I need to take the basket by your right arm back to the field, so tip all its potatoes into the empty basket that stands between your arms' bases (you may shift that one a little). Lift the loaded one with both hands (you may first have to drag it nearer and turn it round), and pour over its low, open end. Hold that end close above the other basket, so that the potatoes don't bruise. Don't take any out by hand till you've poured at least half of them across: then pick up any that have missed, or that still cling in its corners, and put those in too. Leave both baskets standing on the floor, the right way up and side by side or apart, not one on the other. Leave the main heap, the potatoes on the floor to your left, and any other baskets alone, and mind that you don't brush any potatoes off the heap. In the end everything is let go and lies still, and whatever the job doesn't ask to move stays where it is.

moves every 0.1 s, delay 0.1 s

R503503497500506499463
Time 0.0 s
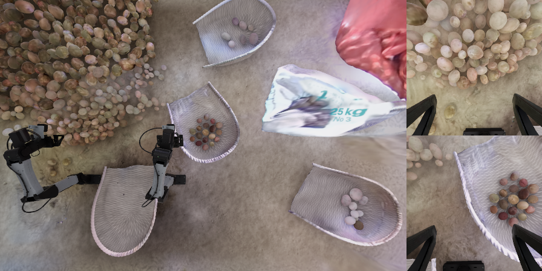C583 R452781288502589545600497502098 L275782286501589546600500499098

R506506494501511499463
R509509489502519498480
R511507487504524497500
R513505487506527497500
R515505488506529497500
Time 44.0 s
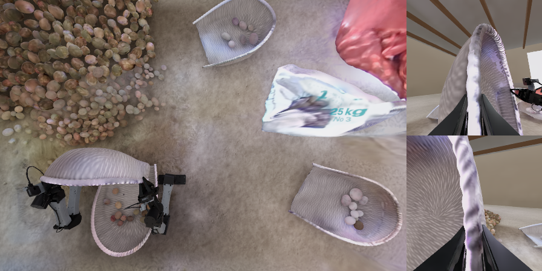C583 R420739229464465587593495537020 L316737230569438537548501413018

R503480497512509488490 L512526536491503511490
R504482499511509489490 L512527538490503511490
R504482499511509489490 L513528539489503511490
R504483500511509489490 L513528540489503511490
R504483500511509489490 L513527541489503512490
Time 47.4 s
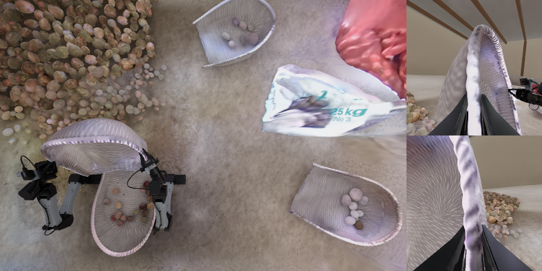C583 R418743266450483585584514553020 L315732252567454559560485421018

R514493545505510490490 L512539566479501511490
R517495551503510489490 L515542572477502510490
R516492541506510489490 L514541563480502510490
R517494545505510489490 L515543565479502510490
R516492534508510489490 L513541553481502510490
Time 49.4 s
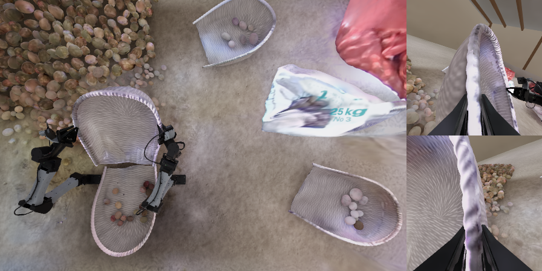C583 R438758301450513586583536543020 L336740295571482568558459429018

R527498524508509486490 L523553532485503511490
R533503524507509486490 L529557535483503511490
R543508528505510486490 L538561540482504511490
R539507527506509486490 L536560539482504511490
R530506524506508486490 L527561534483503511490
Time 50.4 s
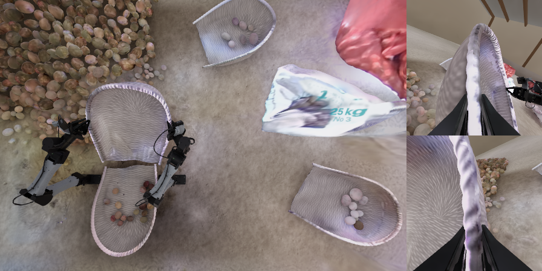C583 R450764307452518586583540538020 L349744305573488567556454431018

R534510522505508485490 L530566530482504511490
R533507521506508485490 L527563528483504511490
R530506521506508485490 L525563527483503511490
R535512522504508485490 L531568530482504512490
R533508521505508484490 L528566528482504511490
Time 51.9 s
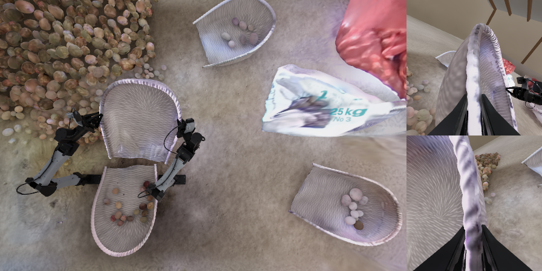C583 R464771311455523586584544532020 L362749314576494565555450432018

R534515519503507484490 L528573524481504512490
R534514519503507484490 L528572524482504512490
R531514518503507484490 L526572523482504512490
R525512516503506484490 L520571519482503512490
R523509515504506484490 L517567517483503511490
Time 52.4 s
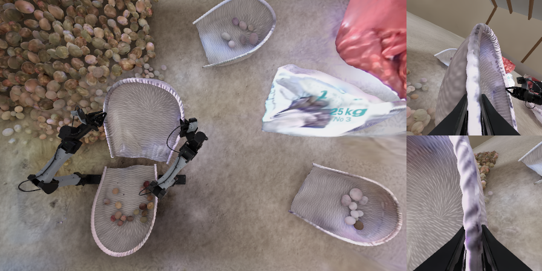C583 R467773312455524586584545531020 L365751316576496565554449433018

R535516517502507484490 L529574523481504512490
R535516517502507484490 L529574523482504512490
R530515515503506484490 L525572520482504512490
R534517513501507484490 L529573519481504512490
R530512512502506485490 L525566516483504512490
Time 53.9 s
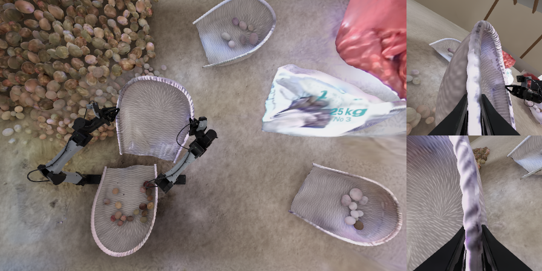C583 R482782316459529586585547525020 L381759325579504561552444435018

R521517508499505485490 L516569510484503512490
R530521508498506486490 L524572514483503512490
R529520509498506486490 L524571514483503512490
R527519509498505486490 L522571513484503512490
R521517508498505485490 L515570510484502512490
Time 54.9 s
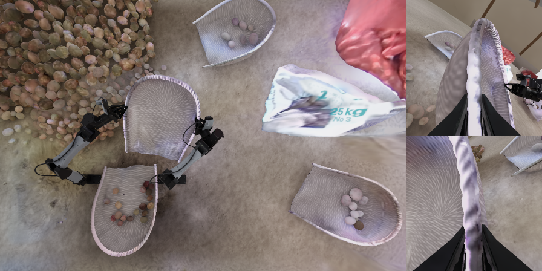C583 R489787316460532586585548522019 L388765328582508557550441437018

R535530505493506489490 L531573515482502512490
R533528505493505489490 L529571514483502512490
R524527504494504488490 L520570510484501512490
R515521502495504488490 L510565505485500511490
R522525502493504489490 L517568508484500512490
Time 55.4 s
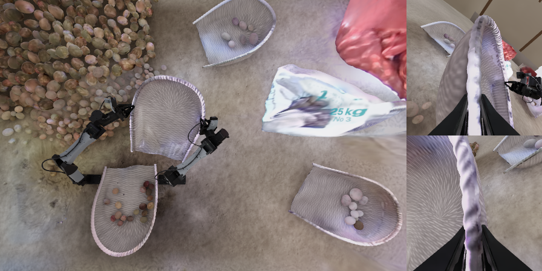C583 R496792317462535586586548518019 L395770331583513554550439439018

R532535501490504490490 L529576511482501512490
R531534502491504490490 L527576510482501512490
R522532501492503489490 L519574507484500512490
R523537498489504490490 L520576506482500513490
R520529499491503490490 L516569506484500512490
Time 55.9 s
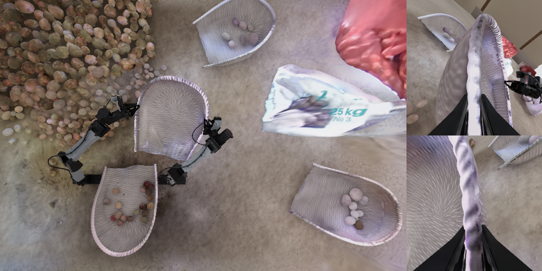C583 R502797317463538585586549516019 L401775333584517552550436441018

R527540498488503491490 L524579507482500513490
R522538497489503490490 L518578504482500512490
R517532498490502490490 L513572503484500512490
R520538496488502491490 L516578502482500513490
R518532497489502490490 L514572501484500512490
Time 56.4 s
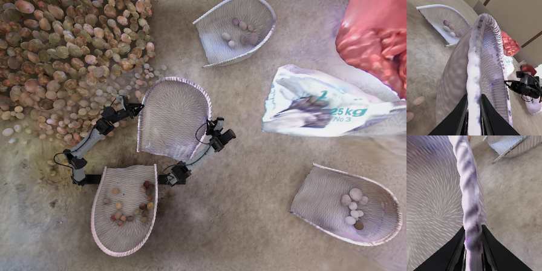C583 R506803317463542583585551512019 L406780334584521550550434444018

R526542495487502491490 L522581502481500513490
R520539494488502491490 L517579499482500513490
R517533495489501491490 L513573499484500513490
R512527495490501490490 L507568497485500512490
R514536495488501491490 L510576497483500513490
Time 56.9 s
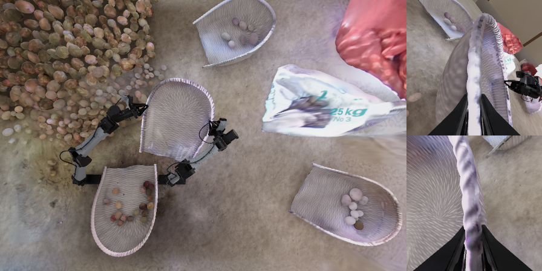C583 R510808316463546581585553509019 L411786335584525548550431448018

R514534495489501491490 L510574497484500513490
R514534495490501491490 L510574497485500513490
R516544492487500491490 L512584495482500513490
R515539493488500491490 L510578494483500513490
R513535494489500491490 L509575495484500513490
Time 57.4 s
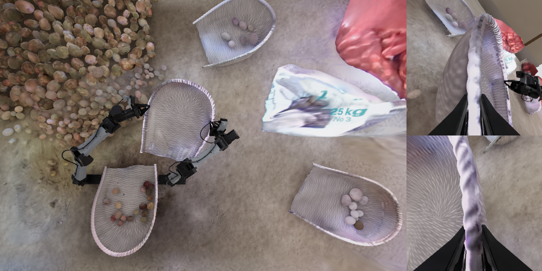C583 R512813315463548579584554507019 L412790335584527547551430451018

R514541492488500491490 L510580493483500513490
R513534493489500491490 L509574493484500513490
R512531493490500490490 L508572493485500512490
R512531494490499491490 L507571493485500512490
R511536493489499491490 L506576493485500512490
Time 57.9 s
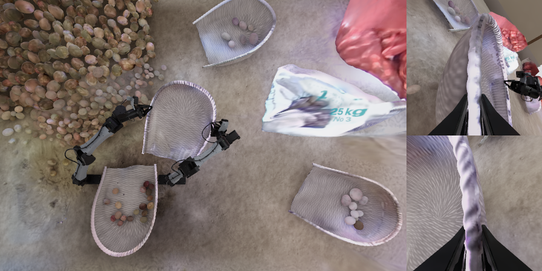C583 R514818315462551577584555505019 L414795335583530546552428454018

R510535494490499491490 L506575493485500512490
R509534493490499491490 L505574493486501512490
R509538493490499491490 L505577493486501512490
R509535493490499491490 L504575492486501512490
R509534493490499491490 L504574492486501512490
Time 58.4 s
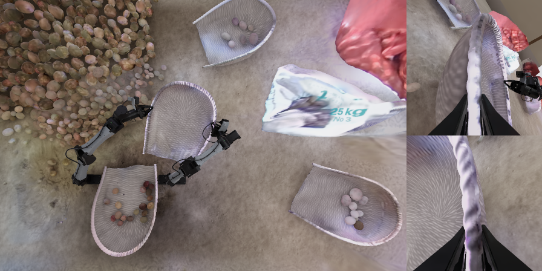C583 R514820315462552577583555504019 L415797335583531546552428455018

R509533493490499491490 L504573492487501512490
R508530493491499490490 L504571493487501512490
R509535492490499490490 L504576492486501512490
R509535492490499490490 L504575492486501512490
R508533493491499491490 L503572492487501512490
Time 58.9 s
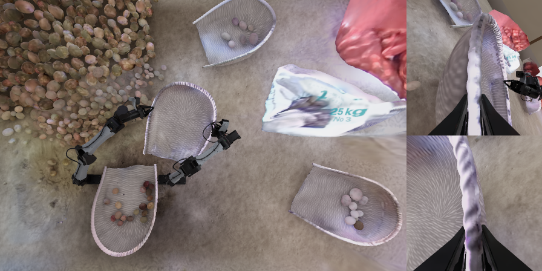C583 R515823314462554575583555503019 L416801335583533545552427457018

R507531493491499491490 L502569492488501512490
R506530494492499491490 L502568491489501512490
R506531494492499491490 L502569491489501512490
R506533493492498491490 L502570491489501512490
R507534494492498491490 L502570491489501512490
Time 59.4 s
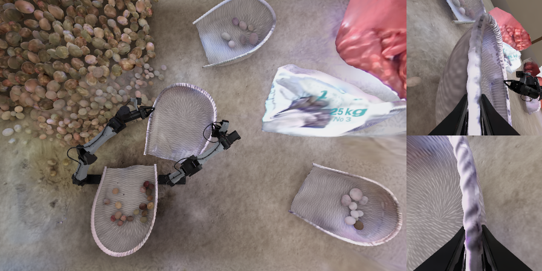C583 R515826314462555574583555502019 L416804335583534544553426459018

R507533494492498491490 L502570491489501512490
R506532494492498491490 L501569491489501512490
R506528494492498491490 L501565491490501512490
R505525494493498491490 L500562491490501512490
R505523494493498491490 L500559491490501512490
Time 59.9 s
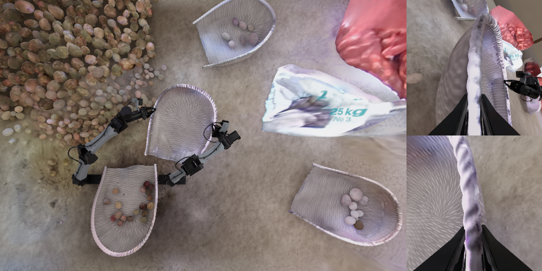C583 R516830314462556573583556501019 L417808335582536544553425461018

R505522494493498491490 L500558491491501512490
R505522494493498491490 L500558491491501512490
R505522494493498491490 L500558491491501512490
R504520494494498491490 L499556491491501511490
R503515496495498492490 L498549491493501511490
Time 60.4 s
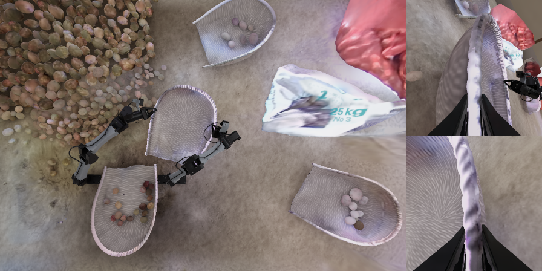C583 R516833313462558572583556499019 L417811335582537543553424463018

R503507499497498492490 L497538492495501510490
R502503500498498492490 L497531493496501510490
R503503500499498493490 L498531492496501510490
R503503500499498493490 L498536492496502510490
R503503499499498493490 L498542492496502509490
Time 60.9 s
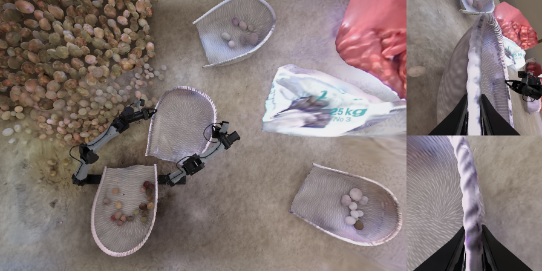C583 R516835312463560571584555498020 L417814335582539542554424465018

R503503499499498493490 L498547492496502509490
R503503499499498494490 L498552492496502509490
R502503499499498495540 L498547491497502510540
R502502499500498496540 L499542491497502510540
R500503497499500500531 L499537492497502509533
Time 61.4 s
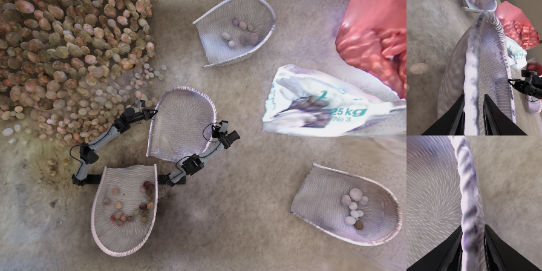C583 R518835313466562570589546503042 L418820333582540541555424466040

R496503492495505509500 L492526502499501508500
R495503489493507513500 L489524505499500507500
R494503490493507513500 L489524505499500507500
R494503491493506512500 L489522506499500507500
R500491484495506511500 L479507503500499505500
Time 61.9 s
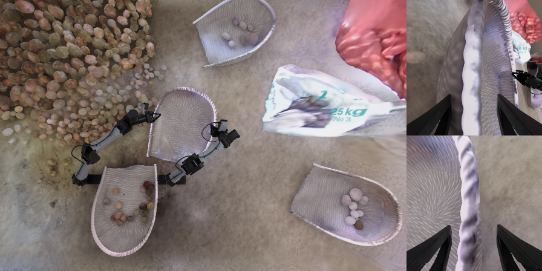C583 R518835314467563570591541506058 L419825330581544538557425466058

R506479477496504508500 L470487499501498503500
R511460474498503505500 L466459494503498500500
R513443475 L462431497504496498500
R504456484 L470434506505495497500
R496458488500498503500 L476426509506496496500
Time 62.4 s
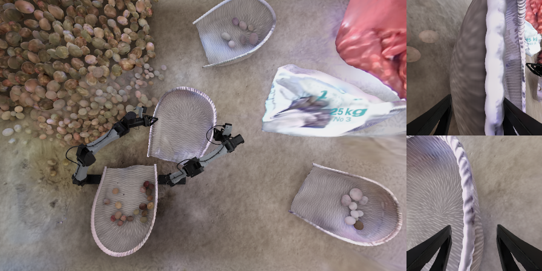C583 R523825306468564570589546499058 L412828324579552533561428468058

R493459489499498504500 L481427505506497496500
R494466494500498503500 L485440503505498497500
R494484497500498504500 L489445505506497496500
R493505497498499507500 L491449507506497495500
R495509499499499506500 L492454509506497495500
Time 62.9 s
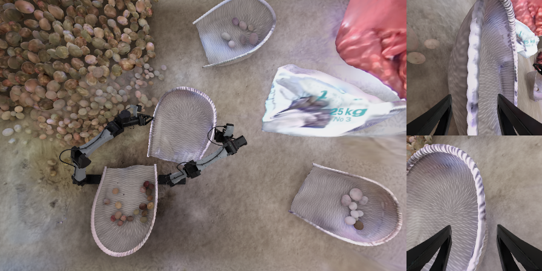C583 R523810303468564570589545500058 L408818323578553534562428469058

R498509501500500505500 L492455509507497494500
R500509501500500504500 L493454510507497494500
R500509502500500504500 L494458509507497494500
R500507502500500503500 L496467507506498495500
R500504501 L498483504503498498500
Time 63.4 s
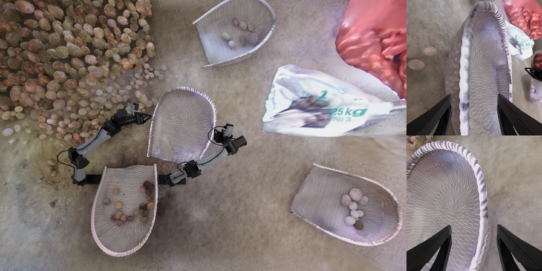C583 R522812302466564569588547500058 L406809325579549537560427467058

L500499503
L501508502
L501510501
L501510501
L501510500
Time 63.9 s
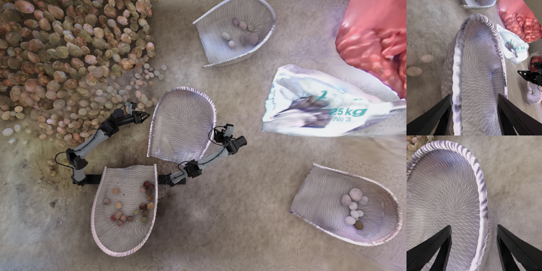C583 R522812303465563569587549500058 L406804326580546539559427465058

L501510500
L501509500
L502509500
L501509500
L501509500
L501506499
L501504499
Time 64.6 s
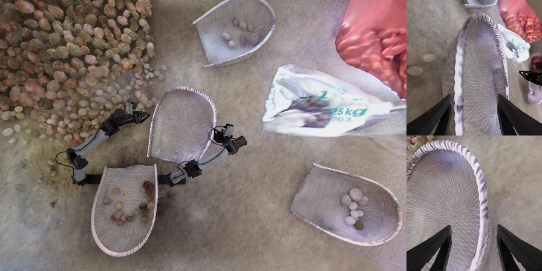C583 R522813303465563569587549500058 L406806326579547539560427466058

L500502499
hold
hold
hold
hold
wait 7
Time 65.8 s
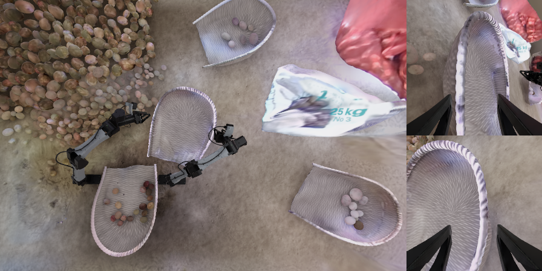C583 R522813303465563569587549500058 L406807326579547539560427466058

done
